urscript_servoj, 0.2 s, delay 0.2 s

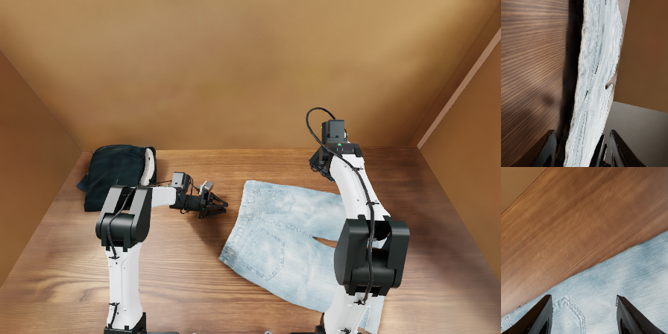R joints -3 107 96 -46 7 38, 477 -297 207, 53 -16 -83, -62 -75 -25, 42. L joints -5 134 80 -19 71 -22, 419 55 49, 1 -95 -30, 8 -30 95, 35. Camera -41 -67 838, 64 2 -77, 1 -100 -3
servoj([-0.0588, 1.8625, 1.6714, -0.8028, 0.1308, 0.6694]) # right
rq_move(141) # right
servoj([-0.0855, 2.3460, 1.3967, -0.3310, 1.2460, -0.3845]) # left
rq_move(158) # left

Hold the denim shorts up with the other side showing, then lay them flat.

rq_move(139) # right
servoj([-0.0739, 2.2969, 1.4537, -0.3068, 1.1568, -0.3245]) # left
